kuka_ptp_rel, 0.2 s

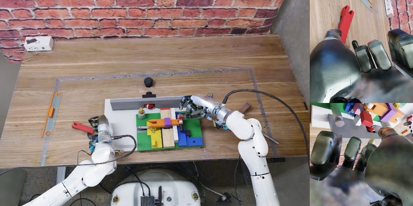R joints -65 -25 4 -118 -22 3 42, 486 -115 157, -2 86 -51, -100 -4 -3, 16, tips 43 -147 237, 44 -171 236, 32 -140 150, 53 -143 142, 67 -149 120. L joints 56 53 43 -123 113 4 -58, 475 292 37, 29 74 -60, 93 -36 0, 34, tips -8 144 239, -7 188 237, 4 149 142, 22 154 132, 41 162 118. Camera 0 22 1123, 48 -2 -88, -5 -100 0

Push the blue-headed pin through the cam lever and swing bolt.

R: GRIP(18.5)
L: PTP_REL {A1 0.23, A2 0.01, A3 0.06, A4 0.98, A5 0.15, A6 0.59, A7 0.96}
L: GRIP(37.2)
